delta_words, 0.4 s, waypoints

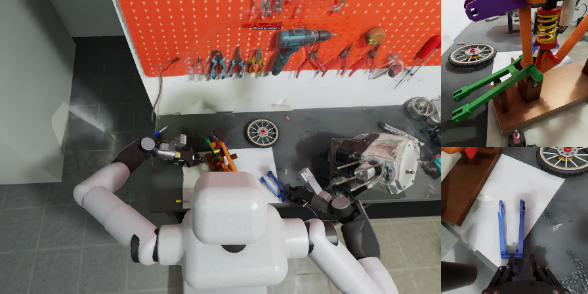R 299 1098 377, -49 72 50, 77 9 63, 23. L -82 1137 540, 87 49 3, 3 1 -100, 10. Camera 1152, 1 88 47, 100 -1 0

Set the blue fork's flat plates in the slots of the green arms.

R near 1 tipaway 0 open 1 L left 10 up 28 near 11 tipaway 1 cw 1 tipleft 4 close 10
